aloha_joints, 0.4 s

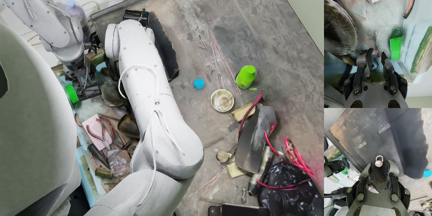R joints -26 -105 -13 -54 -20 24 53, 336 189 32, 18 22 -96, 82 -57 2, 38. L joints 53 -33 5 -97 82 -23 -24, 157 255 -72, -4 -20 -98, -98 18 0, 20. Camera 174 -215 941, 15 26 -95, 87 -50 0
[0.925, -0.572, 0.090, -1.686, 1.438, -0.405, -0.419, 0.17, -0.451, -1.831, -0.232, -0.948, -0.347, 0.410, 0.925, 0.31]

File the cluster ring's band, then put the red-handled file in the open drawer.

[0.915, -0.537, 0.083, -1.739, 1.420, -0.412, -0.446, 0.18, -0.428, -1.814, -0.221, -0.999, -0.342, 0.429, 0.952, 0.32]
